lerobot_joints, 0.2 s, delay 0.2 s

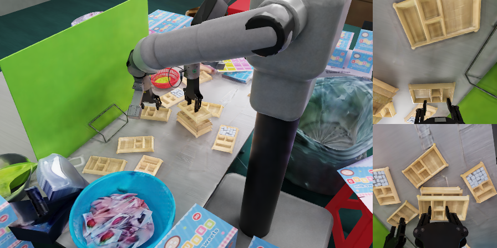R joints 86 18 -127 -94 -75 -51 18, 322 -61 88, 0 0 -100, -91 42 0, 35. L joints -67 1 112 -38 122 -31 30, 500 -27 44, 11 -32 -94, 95 33 0, 53. Camera -169 837 849, 39 -67 -64, -87 -50 -1
{"right_j1.pos": 85.9, "right_j2.pos": 18.3, "right_j3.pos": -127.5, "right_j4.pos": -94.0, "right_j5.pos": -74.6, "right_j6.pos": -51.0, "right_j7.pos": 17.7, "right_grip.pos": 50, "left_j1.pos": -67.1, "left_j2.pos": 1.1, "left_j3.pos": 111.9, "left_j4.pos": -37.5, "left_j5.pos": 121.9, "left_j6.pos": -31.1, "left_j7.pos": 30.2, "left_grip.pos": 76}

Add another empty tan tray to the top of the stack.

{"right_j1.pos": 85.5, "right_j2.pos": 17.7, "right_j3.pos": -127.9, "right_j4.pos": -93.1, "right_j5.pos": -75.7, "right_j6.pos": -50.6, "right_j7.pos": 16.7, "right_grip.pos": 33, "left_j1.pos": -66.3, "left_j2.pos": 0.3, "left_j3.pos": 111.9, "left_j4.pos": -35.6, "left_j5.pos": 122.0, "left_j6.pos": -30.2, "left_j7.pos": 30.5, "left_grip.pos": 77}
